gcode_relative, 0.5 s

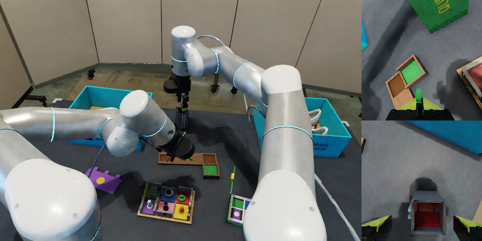R 1001 36 151, -1 1 -100, 93 36 0, 76. L 664 -9 150, 22 -50 -84, -77 44 -46, 6. Camera 15 -3 911, 75 3 -66, 7 -100 4

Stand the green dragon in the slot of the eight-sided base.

T1 G91 G1 X1.2 Y0.4 Z-8.2 A-0.2 B-0.2 C0.0 S76.8
T2 G91 G1 X-79.4 Y13.1 Z-49.9 A12.5 B18.2 C22.9 S0.0
